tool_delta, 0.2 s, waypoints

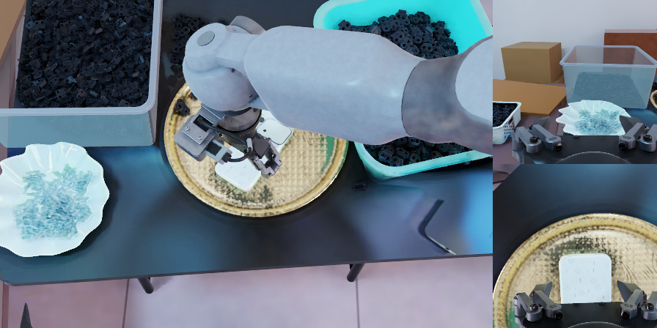R -4 891 423, 5 100 7, -81 0 59, 86. L -318 771 160, -12 25 96, 99 -2 13, 90. Camera 915, 0 90 43, 100 0 0

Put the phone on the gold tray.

R499502465499500500501
